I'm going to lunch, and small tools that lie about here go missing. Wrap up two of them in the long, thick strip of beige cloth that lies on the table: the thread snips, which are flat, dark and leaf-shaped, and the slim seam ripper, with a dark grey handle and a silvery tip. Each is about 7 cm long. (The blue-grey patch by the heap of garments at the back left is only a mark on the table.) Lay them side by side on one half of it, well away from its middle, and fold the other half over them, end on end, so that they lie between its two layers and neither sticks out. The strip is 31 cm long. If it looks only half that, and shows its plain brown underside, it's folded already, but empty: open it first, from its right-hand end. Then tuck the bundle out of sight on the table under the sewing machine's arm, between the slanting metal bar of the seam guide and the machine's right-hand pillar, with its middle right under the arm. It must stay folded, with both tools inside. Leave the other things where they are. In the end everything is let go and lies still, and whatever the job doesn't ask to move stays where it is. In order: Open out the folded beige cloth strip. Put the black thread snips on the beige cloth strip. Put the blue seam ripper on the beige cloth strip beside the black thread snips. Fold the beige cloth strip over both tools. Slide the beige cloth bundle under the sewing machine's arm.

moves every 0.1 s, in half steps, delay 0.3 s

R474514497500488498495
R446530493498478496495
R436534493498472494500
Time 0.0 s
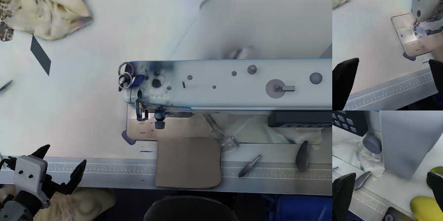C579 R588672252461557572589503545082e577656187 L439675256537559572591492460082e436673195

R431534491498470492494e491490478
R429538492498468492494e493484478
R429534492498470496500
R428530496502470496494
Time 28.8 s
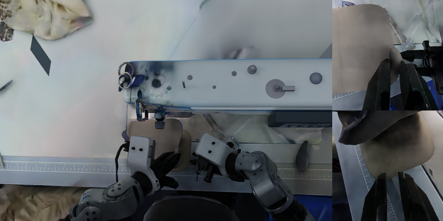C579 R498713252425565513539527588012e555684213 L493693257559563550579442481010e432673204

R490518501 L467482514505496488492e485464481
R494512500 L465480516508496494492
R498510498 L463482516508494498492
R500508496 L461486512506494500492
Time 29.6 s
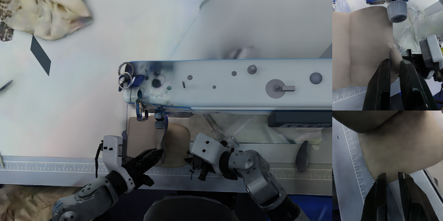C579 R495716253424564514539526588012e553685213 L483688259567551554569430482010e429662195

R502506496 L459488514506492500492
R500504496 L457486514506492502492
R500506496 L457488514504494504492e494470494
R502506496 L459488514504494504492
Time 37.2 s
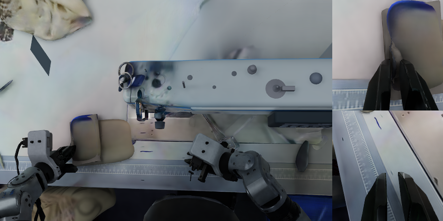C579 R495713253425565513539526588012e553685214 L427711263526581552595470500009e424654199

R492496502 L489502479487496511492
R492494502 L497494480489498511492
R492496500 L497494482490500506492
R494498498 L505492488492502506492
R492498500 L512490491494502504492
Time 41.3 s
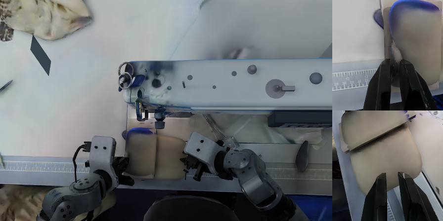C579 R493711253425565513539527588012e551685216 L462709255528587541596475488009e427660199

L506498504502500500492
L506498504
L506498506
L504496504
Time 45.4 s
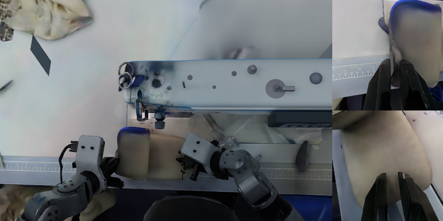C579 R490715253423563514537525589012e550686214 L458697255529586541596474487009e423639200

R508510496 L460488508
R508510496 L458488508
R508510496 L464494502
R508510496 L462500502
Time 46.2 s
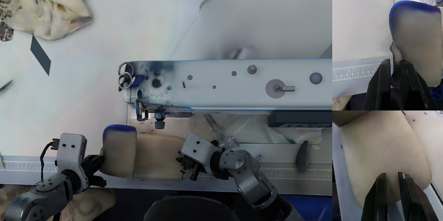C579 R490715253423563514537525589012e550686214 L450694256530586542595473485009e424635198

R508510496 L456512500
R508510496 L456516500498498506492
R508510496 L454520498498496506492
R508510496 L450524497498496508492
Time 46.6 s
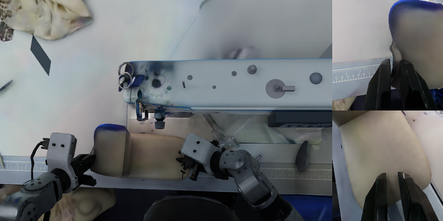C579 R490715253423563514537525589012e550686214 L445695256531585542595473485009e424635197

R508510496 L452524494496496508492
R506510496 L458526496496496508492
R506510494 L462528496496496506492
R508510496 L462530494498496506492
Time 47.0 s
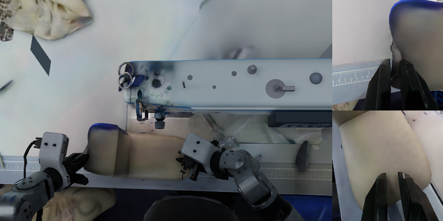C579 R490715253423563514537525589012e550686214 L439698257531585543595473485009e424636198

R508510496 L464530494
R508510496 L472524493
R508510496 L478524493
R508510496 L480522493
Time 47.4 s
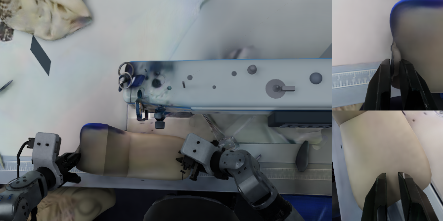C579 R490715253423563514537525589012e550686214 L434701257528585543596475487009e423637199

R508510496 L482524491
R508510496 L484522491
R506510494 L486520491
R506510494 L490516491
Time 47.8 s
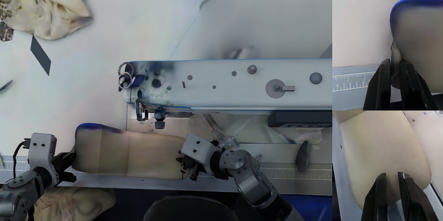C579 R490715253424563514537525589012e550686214 L430705258527586544596476487009e423637201

R508510496 L492516492e498512502
R508510496 L492516492e498514502
R508510496 L492516490
R508510496 L491516488
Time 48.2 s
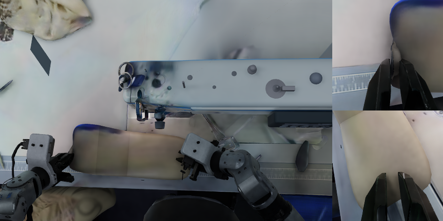C579 R490715253424563514537525589012e550686214 L428707258527586544596477487009e423638202

R508510494 L494514490
R506510494 L494512492
R508510496 L494512492
R508510496 L494510494
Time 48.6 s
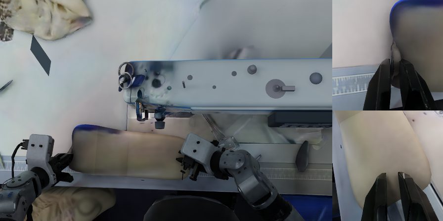C579 R490715254424563514537525589012e550686214 L427710257527586544596476487009e422640203

R508510496 L496508492
R508510496 L496508494
R508510494 L496510494
R506510494 L496510494
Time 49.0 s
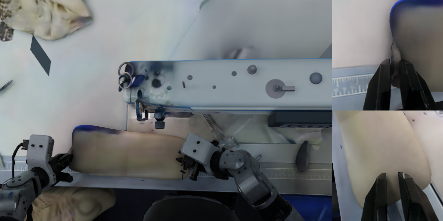C579 R490715253424563514537525589012e550686214 L426711257527586543596476487009e422640204

R506510494 L496510494
R508510496 L496510494
R508510496 L496510494
R508510496 L496512494
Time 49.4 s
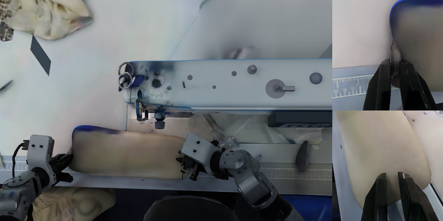C579 R490715253424563514537525589012e550686214 L426712257527586543596476487009e422641204

R508510496 L496510494
R508510496 L496508492
R508510496 L496504494
R508510494 L496504494
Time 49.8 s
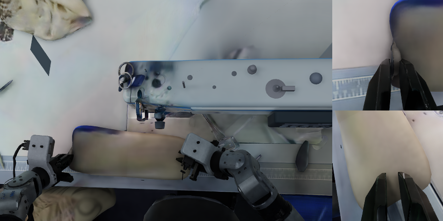C579 R490715253424563514537525589012e550686214 L425713257527586543596476487009e422641205

R508510494 L496504494
R506510496 L498504494
R508510496 L498502494
R508510496 L498502496
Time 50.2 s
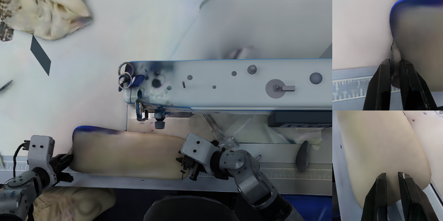C579 R490715253424563514537525589012e550686214 L425714257528586543596476487009e422642205

R508510496
R508510494
R510498494 L500500498498500500520
R514486493 L500498498500500500520
R516478495 L500498500500500500515
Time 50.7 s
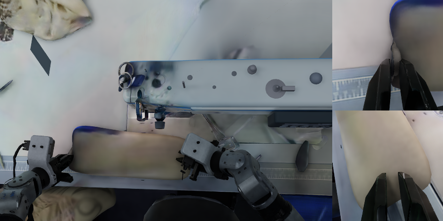C579 R490715253424563514537525589012e550686214 L425714257528586543596476487009e422642205

R510478498 L500496504
R514478501 L496492506506496502500
R520478501504498504500 L496486506512496501500
R526478503504498504500 L496484506514494501500
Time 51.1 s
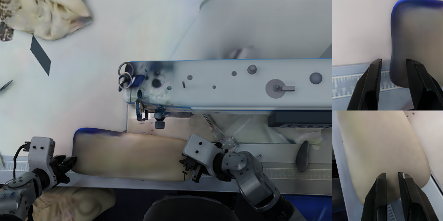C579 R492714252426566513539527588012e551685214 L425714256528587542596475487027e422642204

R524476501504498506500 L497482510516494501500
R524476499502498506500 L497482510516494501500
R526476499502498506500 L496482508514494501500
R524478501502498506500 L494482508514496501500
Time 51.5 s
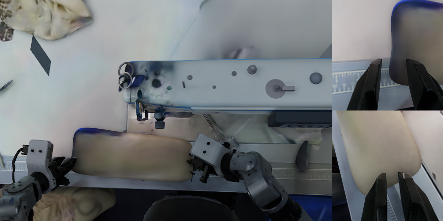C579 R497712252427567513540526588012e554684214 L425713255527585546596475489027e423642202

R524482501504504504500 L494482508514496501506
R524482503504508504500 L494480508516494501506
R528484503504510502500 L496478506518492499500
R530486502506510502500 L496476508518492499500
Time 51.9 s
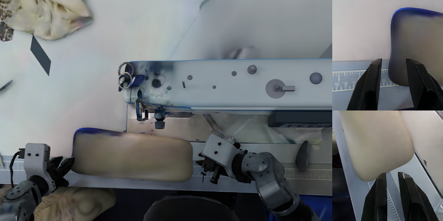C579 R503711252427567514540526588012e558683212 L425710256526581553597476490029e424642198

R530486500504510502500 L496478508518494501500
R520486503506508502500 L496482506514496501500
R520486505506510500508 L496480504514494501500
R526490503506514498508 L496478504518492501500
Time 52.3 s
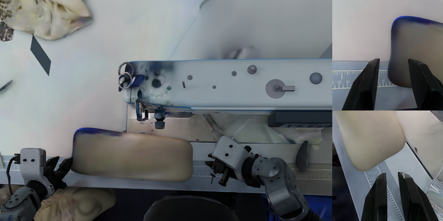C579 R509710251429567520547526584012e560682207 L424707256524575561597475493033e425643193

R534492504506518498505 L494476504520490499500
R534492506506520498500 L494474506522492501500
R524492507506516498500 L494478504516494501500
R524492507508516498505 L496486504510498501500
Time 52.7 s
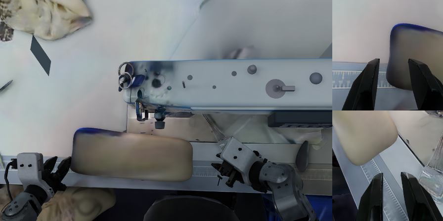C579 R513709250432568526554525580019e561681203 L424704256521569569597475495033e427643190

R530494506506518496505 L498492504
R534492506508520496500 L498494502
R534492508508520496500 L496494502
R526492507506514498500 L496496502
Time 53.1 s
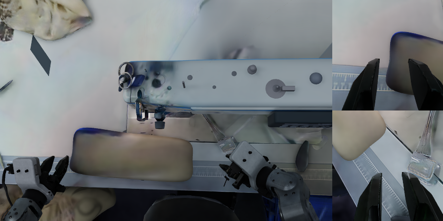C579 R518710250436570533564523574023e560680198 L424702256520565573597476495033e428644187

R526492507508514498505 L498496502
R530492504508516496505
R534494504506520496500
R534492508508520496500
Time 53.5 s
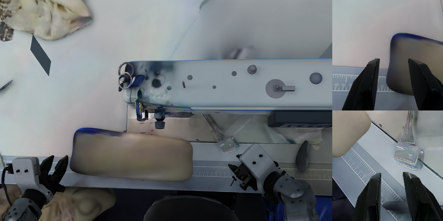C579 R523710251442571541571520567025e559679193 L423701256520565574597476495033e428644187

R526492507506514496500
R528492505506514496506
R530494504506516496506
R536496502506520494500
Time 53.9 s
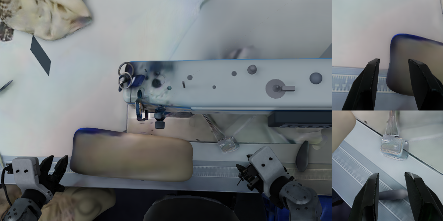C579 R527710251448571547578518559028e558678189 L423701256520564574597476495033e428644187

R536494504508520494500
R528492505508516496500
R528492505506516496505
R532492504506516494505
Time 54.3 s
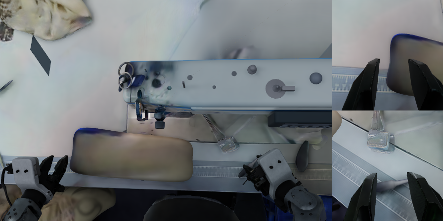C579 R533711250456572553586515549033e556677186 L423701256519564574597476495033e428644187

R538494502506520494500
R538496500506520494500
R528494503506514494500
R530494502506514494505
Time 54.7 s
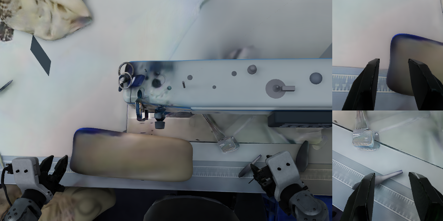C579 R537710251463572558590513542037e554677183 L423701256519564574597476495033e428644187

R534494502504518494505
R538494500506520494500
R538496500504520494500
R530496500504514494500
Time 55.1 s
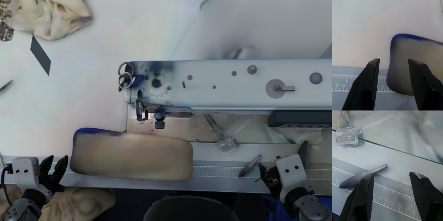C579 R543711251472572563595510531042e551676181 L423701256519564574597476495033e428644187

R530496500504514494505
R530498498504516494505
R530498498504516494500
R530498498502514494500
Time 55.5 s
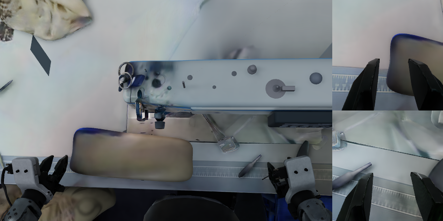C579 R548711251481572566598507521044e548676180 L423701256519564574597476495033e428644187

R528496499502512496500
R526496499502512496500
R520496499502510496500
R516498499502508496506
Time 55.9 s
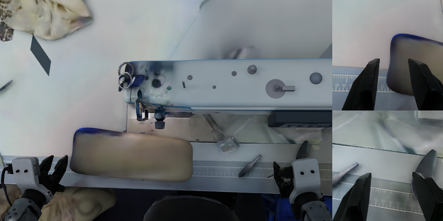C579 R551711251488572568599505513046e547676180 L423701256519564574597476495033e428644187

R516496499504508496506
R518496499504508496500
R518496499502508496500
R516496499502506496500
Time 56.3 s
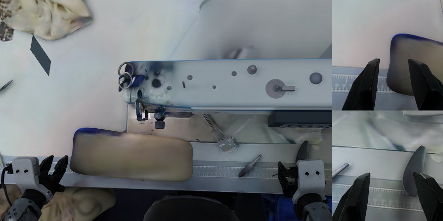C579 R554711251493572569600503507050e545676180 L423701256519564574597476495033e428644187

R514498499502506498500
R514496499502506498500
R514496499502506498500
R512496501502504498500
